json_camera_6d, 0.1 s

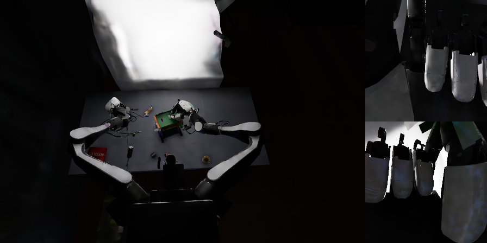R -65 -39 1220, -97 12 20, 1 88 -48, 0, tips 40 85 66, 40 60 72, 24 76 9, 40 74 -4, 55 73 -17. L -368 -88 1307, 49 -30 82, -79 -55 27, 24, tips 33 -96 72, 32 -45 74, 19 -71 12, 33 -72 -1, 47 -71 -13. Camera 1194, 1 -48 -88
{"right": {"position": [-0.065, -0.039, 1.220], "rotation": [0.235, 0.463, 0.854, 0.012, 0.878, -0.479], "gripper": 0.000, "thumb": [0.040, 0.085, 0.066], "index": [0.040, 0.060, 0.072], "middle": [0.024, 0.076, 0.009], "ring": [0.040, 0.074, -0.004], "little": [0.055, 0.073, -0.017]}, "left": {"position": [-0.368, -0.088, 1.307], "rotation": [-0.371, 0.778, 0.508, -0.786, -0.554, 0.273], "gripper": 0.024, "thumb": [0.033, -0.096, 0.072], "index": [0.032, -0.045, 0.074], "middle": [0.019, -0.071, 0.012], "ring": [0.033, -0.072, -0.001], "little": [0.047, -0.071, -0.013]}}

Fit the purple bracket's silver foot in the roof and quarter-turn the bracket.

{"right": {"position": [-0.060, -0.013, 1.234], "rotation": [0.296, 0.481, 0.825, 0.048, 0.856, -0.516], "gripper": 0.000, "thumb": [0.040, 0.085, 0.066], "index": [0.040, 0.061, 0.072], "middle": [0.024, 0.076, 0.009], "ring": [0.040, 0.074, -0.004], "little": [0.055, 0.073, -0.017]}, "left": {"position": [-0.362, -0.085, 1.310], "rotation": [-0.362, 0.780, 0.510, -0.778, -0.555, 0.296], "gripper": 0.030, "thumb": [0.033, -0.095, 0.072], "index": [0.032, -0.046, 0.074], "middle": [0.019, -0.071, 0.012], "ring": [0.033, -0.072, -0.001], "little": [0.047, -0.071, -0.013]}}
